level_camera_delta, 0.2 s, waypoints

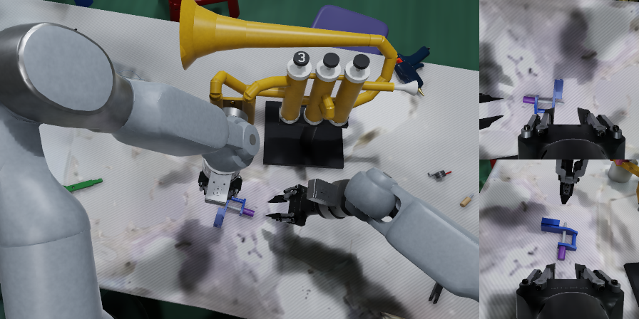R 75 973 314, -60 78 17, 16 -9 98, 32. L -52 924 328, -10 99 2, -98 -10 17, 40. Camera 1046, 0 91 42, 100 0 0

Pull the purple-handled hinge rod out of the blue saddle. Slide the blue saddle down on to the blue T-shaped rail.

R504502501494503500499 L505510493500503501501
